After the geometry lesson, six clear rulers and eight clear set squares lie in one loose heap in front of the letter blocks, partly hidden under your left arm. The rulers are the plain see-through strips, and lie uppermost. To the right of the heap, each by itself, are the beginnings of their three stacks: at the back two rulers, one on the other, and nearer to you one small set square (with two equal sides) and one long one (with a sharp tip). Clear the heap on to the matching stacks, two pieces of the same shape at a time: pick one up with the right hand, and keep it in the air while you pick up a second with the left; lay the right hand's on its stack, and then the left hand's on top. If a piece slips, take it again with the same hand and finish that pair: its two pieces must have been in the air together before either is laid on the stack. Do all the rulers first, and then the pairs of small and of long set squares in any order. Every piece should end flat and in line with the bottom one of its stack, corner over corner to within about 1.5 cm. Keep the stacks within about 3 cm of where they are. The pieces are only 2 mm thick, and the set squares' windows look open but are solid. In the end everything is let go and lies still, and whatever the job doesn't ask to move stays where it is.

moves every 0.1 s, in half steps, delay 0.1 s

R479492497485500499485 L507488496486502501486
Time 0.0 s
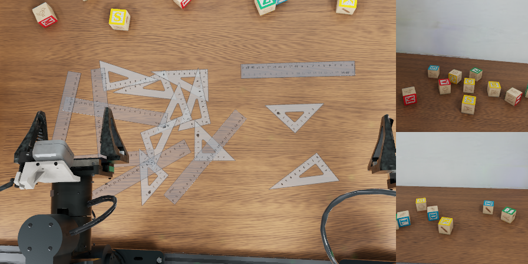C580 R559664279496507600600501504104 L436663283497504600600493503104

R457484494473502498485 L512476491471502501486
R431450487456506498467 L523434482457506502467
R429416486452518499474 L526390478453504503473
R426402491447530500471 L527376477446502505471
R425398495445538503483 L526378479442500506483
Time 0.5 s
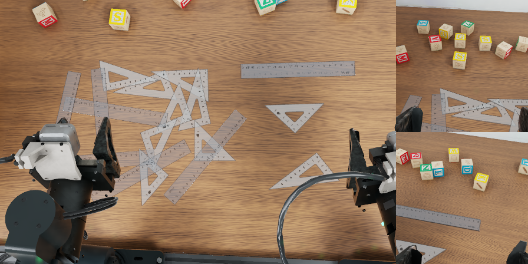C580 R542666275487546588598495517060 L441662278503543590600495498060

R410394501447540510492 L521380483439496504492
R392396503447540521500 L523382486441496504500
R389410501455534525500 L525394492451496501500
R392430497457528527500 L526406496461496499500
R414446492467520526500 L520428497473496498500
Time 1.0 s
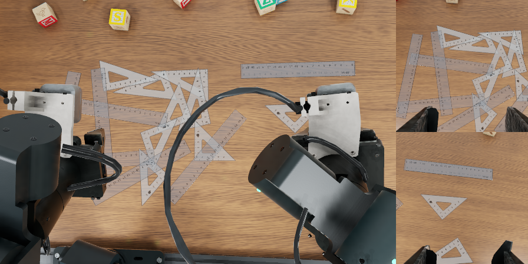C580 R523652272508582556599487505048 L447645271500585552600502497048

R428460492473514523500 L518440500483496496500
R453474493484510518500 L515458501495498495500
R470480497493506516500 L511470504503500493500
R483484498501504512500 L508478500507500494500
R489482498502504508500 L506480499507502494500
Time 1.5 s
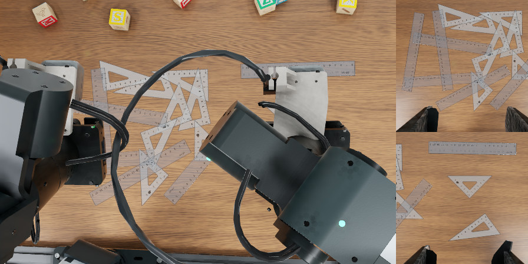C580 R514648271505591541600495500048 L448639271498592540600503499048

R492482500504504507500 L506480499507502494500
R490482502504504507500 L506480499505502495500
R492488502503502505500 L503484497505502497500
R494492501 L501490498
R498496500 L501496498
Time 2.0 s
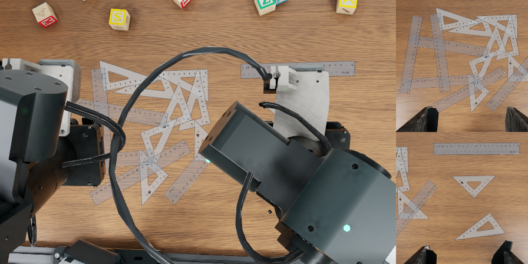C580 R513646271503591542600498498048 L449637271499591541600501499048

L501496498
L501496498
hold
hold
hold
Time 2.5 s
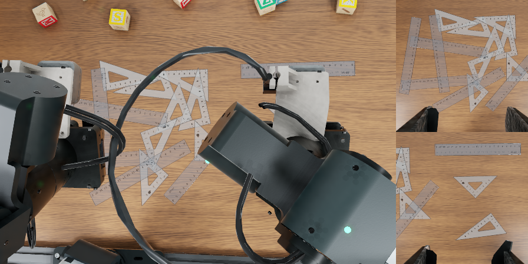C580 R513646271502591542600498498048 L449636271500591542600501498048

hold
R486514501498484499500 L484522512494496499500
R471528501494468499500 L471542523487492499500
R450552495486440495500 L450578539477488499500
R441578487479420489500 L438612550467490501500
R433596485475402483500 L429636558459490499500
R426604482475392479500 L425644559456492496500
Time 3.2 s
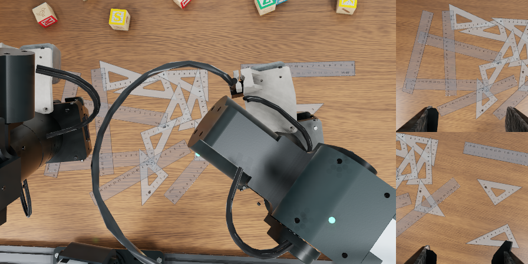C580 R503651272489591539597501524048 L440646278497594535600500510048

R426608481474386477500 L423644555455492494500
R426606481476384477500 L422644553457490492500
R426602481478382476500 L432628543461492491500
R422594483483382479500 L440616535467492489500
R415582489488382482500 L456588523475494491500
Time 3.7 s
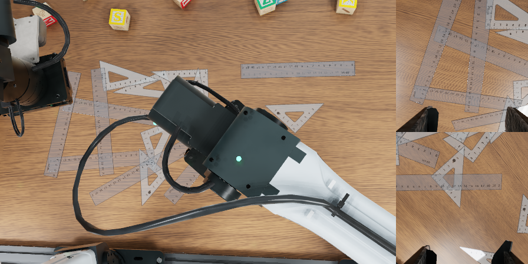C580 R488671271487598514561497579048 L425671291498600508598501521048

R410576486490382486500 L464564521484496493500
R412578486492380483500 L478536513491498496500
R419580486493382481500 L484518512
R431572487498394482500 L490510509
R442564489499406486500 L489510507
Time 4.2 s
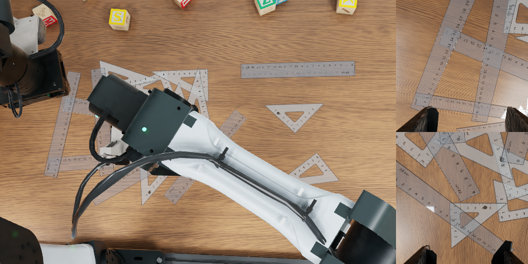C580 R470688270495600502495498600048 L420680293500600499597500523048

R459546493501426487500 L491512504
R471536499502442491500 L491512504
R488524501501462494500 L493510504
R500516500499478494500 L497506503
R504510499499486496500 L499502502
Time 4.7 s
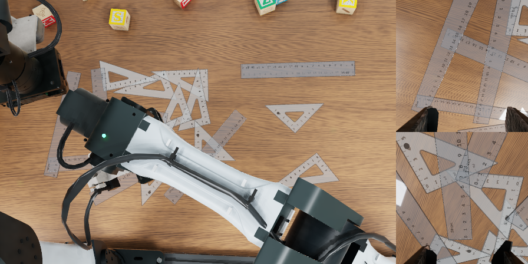C580 R462695269500600502458498591048 L419681294501600498597500524048

R505510497497492497500
R505512497497494497500
R505512495497494497500
R505512495497496497500
R505510497
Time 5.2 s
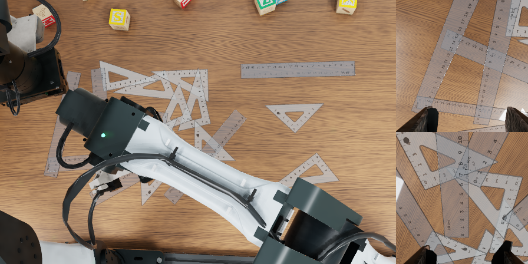C580 R462695270500600502454498589048 L419681294501600498597500523048

R503510497
R503508497
R503504497
R503500497
hold
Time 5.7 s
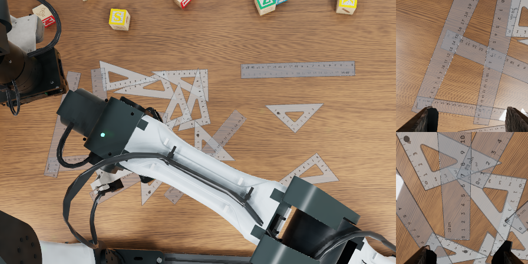C580 R462696270502600502453499588048 L419681294501600498597499523048

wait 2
R505522495
R508544490499498502500
R508554490
R504544491
R495528497501498506500
R493524497501498506500
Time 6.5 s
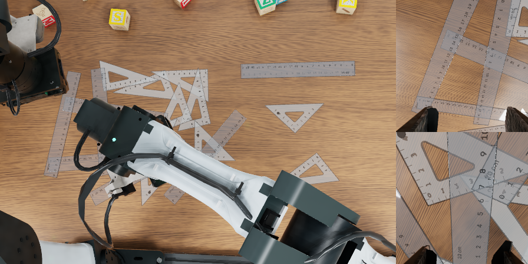C580 R465707268504600500453502588048 L419681294501600498597499523048

R493520497501498506500
R495518497
R495514497
R494512499
R493510497
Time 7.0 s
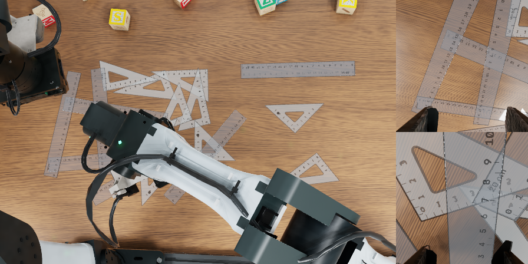C580 R465711268502600501453500588048 L419681294501600498597499523048

R495506497
R495506497
R495506497
R494506499499498502495
R493506497499498502495
R495504497500498502495
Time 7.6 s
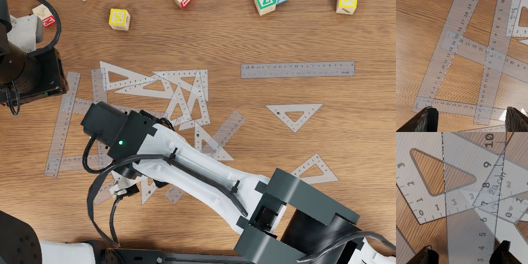C580 R464711268502600501452500588044 L419681294501600498597499523048

R498504499500500500495
R500504498500500500495
R501502498500500498495
R501502498500500498495
R502502500500500498495
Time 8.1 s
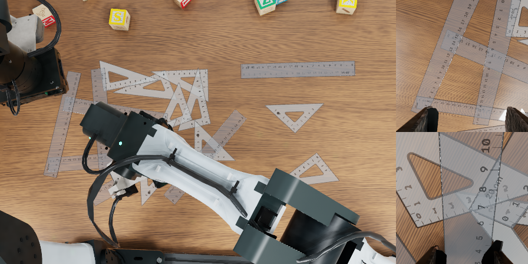C580 R464712268501600501452499588035 L419681294501600498597499523048

R502502500500500498495
R502502500500500500495
R500498502500500500495
R500496502500500500495
R500496502500500500495
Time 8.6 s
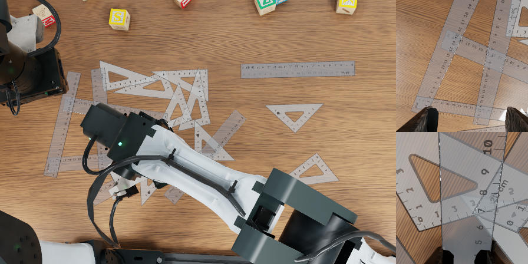C580 R464712268501600501452500588028 L419681294501600498597499523048

R499496502500500502495
R499496502500500502495
R500496502500500500507
hold
R499496502
